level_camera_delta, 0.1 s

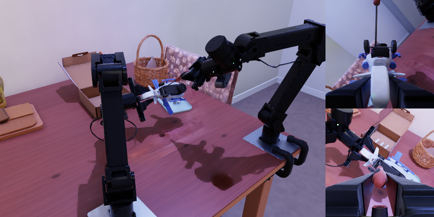R 75 384 894, -72 47 51, 41 -30 86, 17. L -32 498 969, 86 5 50, 32 72 -62, 24. Camera 633, 0 50 87, 100 0 0

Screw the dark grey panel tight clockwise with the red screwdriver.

R499501499478524519483 L502499499501501500476
